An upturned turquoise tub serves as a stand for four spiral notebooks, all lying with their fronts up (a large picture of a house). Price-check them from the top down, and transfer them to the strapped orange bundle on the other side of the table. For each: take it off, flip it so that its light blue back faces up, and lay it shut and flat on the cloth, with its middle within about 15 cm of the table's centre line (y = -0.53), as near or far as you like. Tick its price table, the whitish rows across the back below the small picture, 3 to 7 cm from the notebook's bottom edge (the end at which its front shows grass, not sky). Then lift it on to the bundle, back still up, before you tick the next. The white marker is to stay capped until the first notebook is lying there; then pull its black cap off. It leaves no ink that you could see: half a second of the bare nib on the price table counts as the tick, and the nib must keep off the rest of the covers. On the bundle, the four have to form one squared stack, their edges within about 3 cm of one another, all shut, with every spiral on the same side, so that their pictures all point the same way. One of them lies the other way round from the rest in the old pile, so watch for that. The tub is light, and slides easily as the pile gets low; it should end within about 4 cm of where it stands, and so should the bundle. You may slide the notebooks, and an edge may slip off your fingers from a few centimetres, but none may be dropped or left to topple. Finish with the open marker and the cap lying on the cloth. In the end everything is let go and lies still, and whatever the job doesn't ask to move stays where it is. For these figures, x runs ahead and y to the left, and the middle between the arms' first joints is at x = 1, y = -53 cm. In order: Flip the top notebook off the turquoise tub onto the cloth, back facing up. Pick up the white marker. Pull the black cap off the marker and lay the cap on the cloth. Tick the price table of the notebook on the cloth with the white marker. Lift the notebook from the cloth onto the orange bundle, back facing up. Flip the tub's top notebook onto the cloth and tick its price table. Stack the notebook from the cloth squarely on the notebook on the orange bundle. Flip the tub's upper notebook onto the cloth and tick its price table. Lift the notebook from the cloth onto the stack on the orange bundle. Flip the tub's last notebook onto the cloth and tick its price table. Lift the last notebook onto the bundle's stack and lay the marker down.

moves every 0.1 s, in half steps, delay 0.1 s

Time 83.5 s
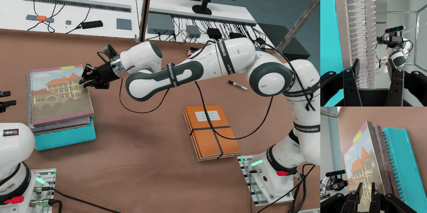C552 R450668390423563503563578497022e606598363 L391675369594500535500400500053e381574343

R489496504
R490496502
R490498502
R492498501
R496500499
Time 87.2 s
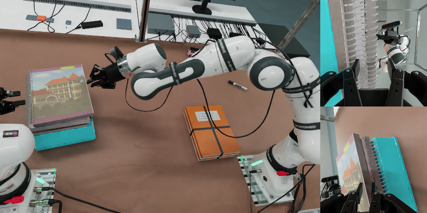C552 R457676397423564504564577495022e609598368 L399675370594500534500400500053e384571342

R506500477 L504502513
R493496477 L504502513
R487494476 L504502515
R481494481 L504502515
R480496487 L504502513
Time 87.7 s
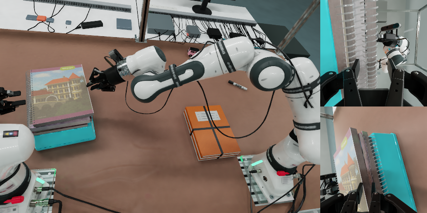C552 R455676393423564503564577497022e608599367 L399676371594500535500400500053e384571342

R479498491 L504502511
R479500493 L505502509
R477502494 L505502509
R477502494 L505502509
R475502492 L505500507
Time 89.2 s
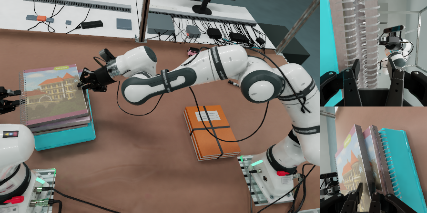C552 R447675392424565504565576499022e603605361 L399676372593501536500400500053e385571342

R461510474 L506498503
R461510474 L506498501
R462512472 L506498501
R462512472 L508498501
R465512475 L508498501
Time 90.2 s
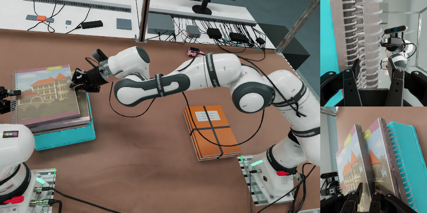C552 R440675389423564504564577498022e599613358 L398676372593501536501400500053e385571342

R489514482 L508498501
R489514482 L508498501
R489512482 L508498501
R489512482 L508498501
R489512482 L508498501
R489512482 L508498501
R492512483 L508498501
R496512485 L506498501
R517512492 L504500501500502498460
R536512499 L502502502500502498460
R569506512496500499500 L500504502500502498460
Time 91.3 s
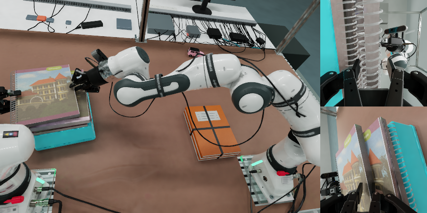C552 R440675390423564504564577498022e599612358 L398677372593502536502400501043e385571342

R599496525497500495500 L500498502501502494467
R638470541496500485500 L496498499501502494481e492514511
R669452549496502475500 L494500499501500494481
R691436549497504469500 L494500499501500494481
R702430540495504465500 L494500499
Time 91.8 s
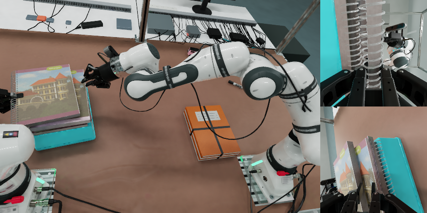C552 R455672401426567507567574494022e608598363 L398677372593503536502400501020e385571342

R711436537496506461500 L494492499
R714444540496508461500 L494484499
R715466536497502463526 L494462499
R716486532497494465526 L494440499
R715510526499484467524 L494430499
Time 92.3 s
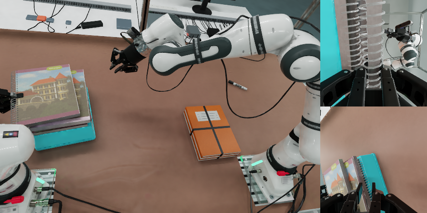C552 R483661411442581508580559492030e624576363 L398677372593503536502400501020e385570342

R713524524501474468511 L494420497
R710528517502468470500 L495428495503500494490
R705526510502466470500 L496438489505500495490
R699522507502464472500 L496448485505500495490
R697520505502464472500 L496454483503502492490
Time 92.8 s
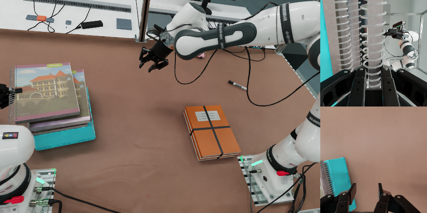C552 R521666423462592503592538507048e640564361 L398672374593503537503400502020e387567338

R695518507502464472500 L496458483503502492490
R697520511504464470500 L496458483503502492490
R698520515504464470500 L496458483505502495490
R700520518507464469500 L496464485503502494490
R698520517507464469500 L498476490
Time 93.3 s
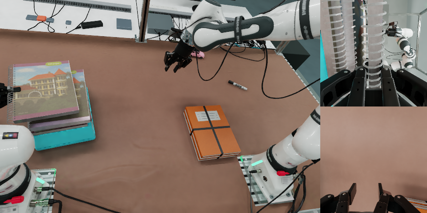C552 R550669430478598498595522524048e648559359 L398669373593502537501400501020e387566336

R696520517506464471500 L499488496
R694520517506464473500
R694520517506464475500 L498506500
R694520515505462482500 L498508500
R690520512502462488500 L498506500
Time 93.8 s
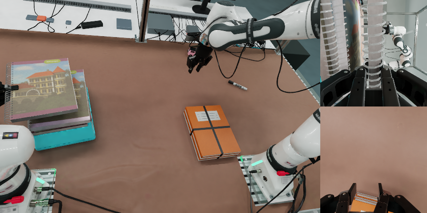C552 R584674439497600499591503542048e655556356 L397666372593500536500400500020e388564334

R690520512501462494500 L498506500
R690518514502462498500 L500506500
R686518516502462500500 L500506502
R682520515504462501500 L500506502
R678520514504462503500 L498506502
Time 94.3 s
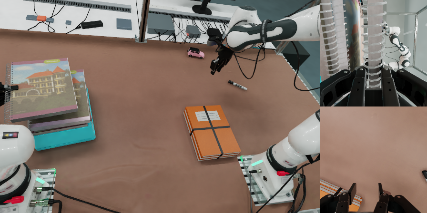C552 R621678449501600498579500561048e664554354 L398666372593500536500400500020e387564334

R674520514504460503500 L498508502
R672520513502460500500 L496508499
R670520513502462500500 L496506501
R666522515502462500500 L496506501
R663526518502462502500 L498504502
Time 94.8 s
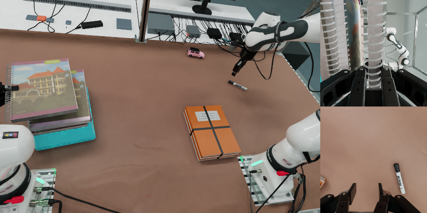C552 R652681456501600499566500575048e669554355 L398666372593500536499400501020e387564334

R661532522502462502500 L498502502
R660536528502462502500 L497502504
R635550528500466502500 L497500504
R611560529500470502500
R564586522500478502500
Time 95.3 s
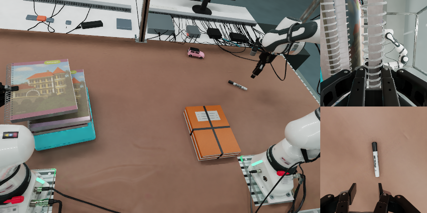C552 R686686462502600500549499587048e674556361 L397667372593500536500400501020e387565335

R525606512499486504500
R499616504499490504500
R488616500499492506500
R486588498499494506500
R486560498501496508500
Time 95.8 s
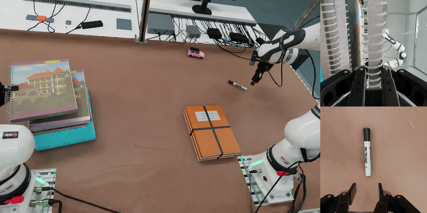C552 R691705463504600499545499589048e675562372 L397667372593500536500400501020e387565335

R486530498501496508500
R486510498503496509500
R486502496503496509500
R487502494503496509500
R487502492501496508500
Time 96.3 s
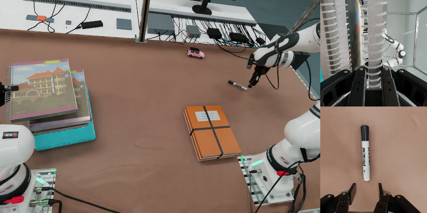C552 R691708464504600499545499589048e675564376 L397667372593500536500400501020e387565335

R487504492501496508500
R489504490501496506500
R493502491
R497502491
R498502490
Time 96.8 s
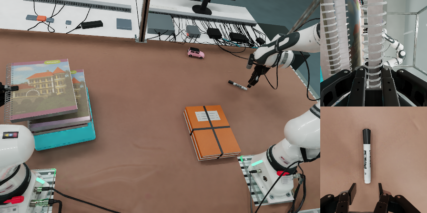C552 R689708464500600500544500590048e675564376 L397667372593500536500400501020e387565335

R497500491
R497498493
R499496496
R500494498
R500494498
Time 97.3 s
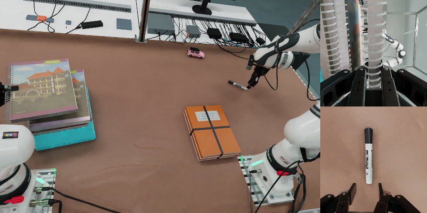C552 R689709463500600500543500590048e675564376 L397666372593500536500400501020e387565335

R500494498
R500494498
R500494498
hold
hold
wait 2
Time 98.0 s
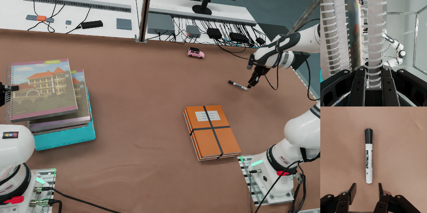C552 R689708463500600500543500590048e675564376 L397667372593500536500400501020e387565335

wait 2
R498504502
R495506503
R489522508
R484536512
R484552512
R488566512
R492566515
R496560516
R498548516
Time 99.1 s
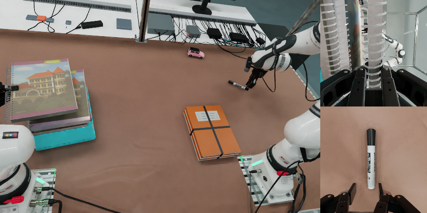C552 R687715462500600499543501590048e675566378 L397667372593500536500400501020e387565335

R497538518
R497528520
R497524522
R497522522
R497520522
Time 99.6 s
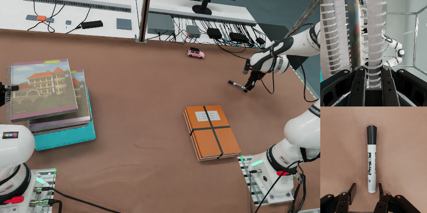C552 R688717462500600499543501590048e675568380 L397667372593500536500400501020e387565335

R497520522502502500460
R497520522502502500460
R497520520500502500460
R500516516500502500470
R501512510500502500484
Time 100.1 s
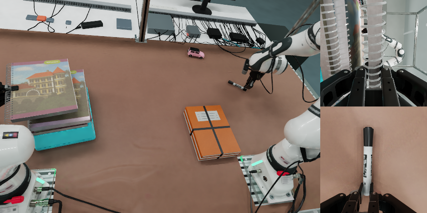C552 R687718465500600500543500590016e675569382 L397667372593500536500400501020e387565335

R500512502498502500484
R501512496498502500484
R501512494
R501512492
R501510492
R501510492
R501504492
R501496492
R501454492
R501414492
R497368491
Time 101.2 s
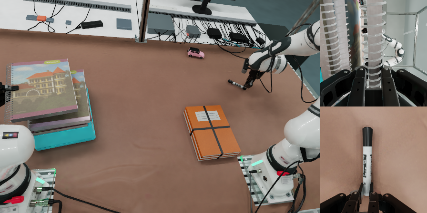C552 R687717466500600500543500590016e675568380 L397667372593500536500400501020e387565335

R496328489498504498490
R465314489497526495490 L502496500500500502490
R435318486495548493490 L504492501
R395338488494574489490 L523462509495500518490
R417388488496556489490 L527458510493500517490
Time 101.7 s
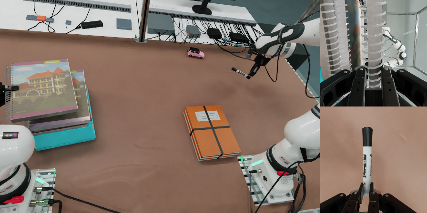C552 R680694469498600499558502581016e674561371 L397667372593501536500400501020e388564333

R404402492494568489490 L542430516490500527490
R447436488494548489490 L542422514493500523490
R430422496492564489490 L562384515488500537490
R407404502492580487490 L578350518484498550490
R377384510492598489490 L597328527482500564490e597516082
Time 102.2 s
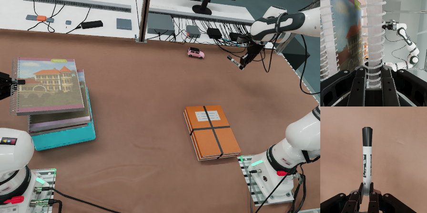C552 R659678470499600494589503546016e668559366 L405659376593518532516402509020e398555306

R358374515493604491490 L611308539483500576490e612550112
R352374518495608493490 L631320554492508584490e599556205
R353380521497610495490 L636348563499516585490e574546313
R363390522496606497490 L637394573506526580490
R371398523496602497490 L630434588506534572490
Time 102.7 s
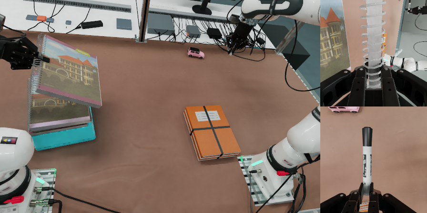C552 R632659473497600492599501484016e663559366 L431634381583553517551415513020e408556266

R411424517496574497490 L627448614504538567490
R446446512497550495490 L632444635504542565490
R481468507497528495490 L635444650507544564490
R500480502498516498490 L642444659509544560490
R509484497498510498490 L647470651520550558490
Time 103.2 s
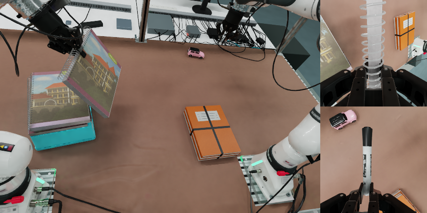C552 R616649476495600493585501448016e659562369 L462629390554584492583445489020e412553278

R511482494498506498490 L649492638529556553490
R511480494 L649514623537562550490
R511478494 L655524616546564547490
R511480494 L661526613550568544490
R509486493 L670524610553570540490
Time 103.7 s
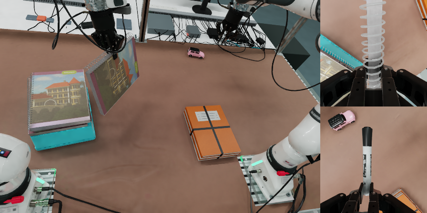C552 R616648476495600492584500446016e658562370 L486639401516598488582480447020e421551304

R505490493 L676522609551570538490
R501494492 L682522610552570534490
R499496492 L667520602556564529490
R501496494 L654518592562560521490
R503498494 L627514573571554513490
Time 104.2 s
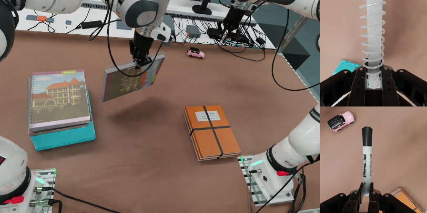C552 R616646476495600492584500445016e659562370 L508653409485598512550518415020e432556320

R505500497 L605508554578554508490
R505504497 L592502536580554504490
R503504496 L582502516580556504490
R503504496 L582502506576556503490
R503504496 L583500498572558503490
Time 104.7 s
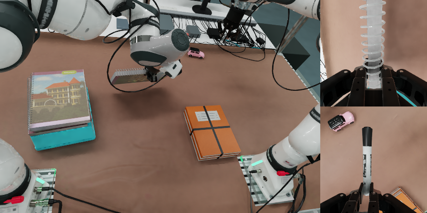C552 R617646476495600492584500445016e659562369 L517666415482580557518560422020e438559322

L581504496557548498490
L580512496541540494490
L577518499524530489490
L572524505514522488490
L570514506510518487490
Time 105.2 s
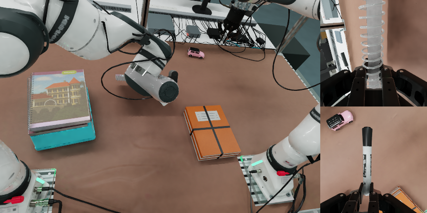C552 R617646475495600492584499445016e659561369 L519676413488564576502577436020e441561323

R499500504 L570504508508518487490
R499502504 L572484507508518485490
R499502504 L576468505508516485490
L578458506509516483490
L580454504509516483490
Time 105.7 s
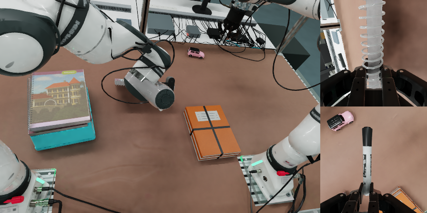C552 R617646475495600492584500445016e659561369 L517682414488564576501577436020e444563326

L578454506508516485490
L578454506508518485490
L568458504508516487490
L546470503505510491490
L520484499503504496490
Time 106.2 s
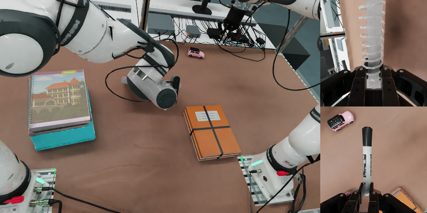C552 R617646475495600492584500445016e659561369 L526678414496562578502578438020e444563326

L502496498
L494502499
L492502499
L492502499
L492504499
L490508499
L488520498
L488532498499498504490
L488542496
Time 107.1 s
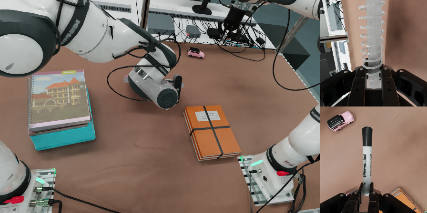C552 R617646475495600492584500445016e659561369 L527677414497561579502579439020e444563326

L490550499499494504490
L494548501500494502490
L496542501
L502534502
L503526505
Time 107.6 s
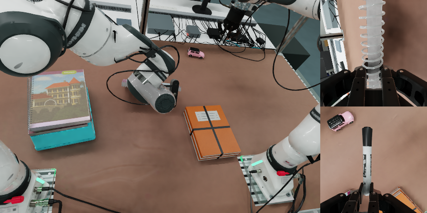C552 R617646475495600492584500445016e659561369 L525685413496562578502578438020e446565328

L505520505
L505518507
L505514507
L507510507
L507508507502498502531
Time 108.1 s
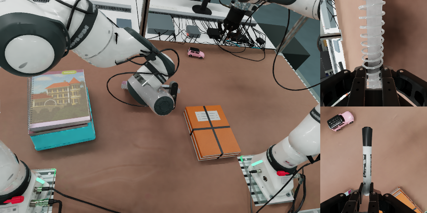C552 R617647475495600492584500445016e659561369 L525687413496562578502578438020e447566329

L507508507502498502531
L507508507502498502531
L506512503500498502520
L507518497498498502507
L505522495
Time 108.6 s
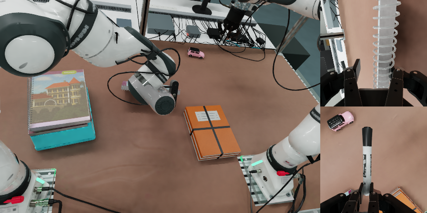C552 R617647475495600492584500445016e659561369 L525685415495560579502580440051e447566329

L505520497
L504516499
L502510502
L499506504
L495502503
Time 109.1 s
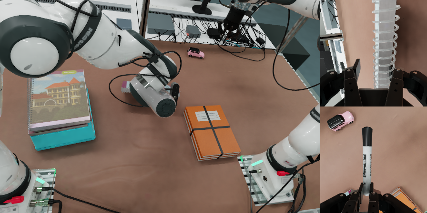C552 R617647475495600492584500445016e659561369 L527688414495561579501579439051e448567330

L493502503
L494502499
L494504497
L493510491
R500500500 L494518485
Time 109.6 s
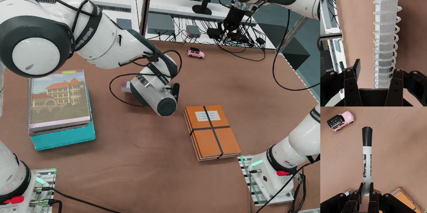C552 R617647475495600492584500445016e659561369 L527688414495561579502579439051e449568330

R482506483502486500490 L494542471
R464512468502474500490 L494564457
R432526437504452501490 L495582451
R410536410504434501490 L494588448
R397540388506422499490 L494580459504504501500
